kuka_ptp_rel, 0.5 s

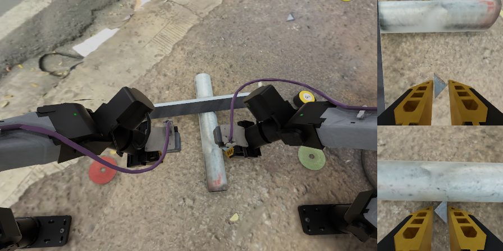R joints 42 96 44 -16 -25 -47, 199 -128 17, -3 55 -84, 100 7 1, 21. L joints -54 97 59 -27 17 30, 184 63 57, 1 -50 -87, -100 -4 2, 22. Camera 49 2 547, 39 -3 -92, -4 -100 2

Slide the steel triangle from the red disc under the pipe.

R: PTP_REL {A1 2.99, A2 2.17, A3 3.13, A4 -1.79, A5 2.92, A6 2.33}
R: GRIP(16.2)
L: GRIP(16.5)
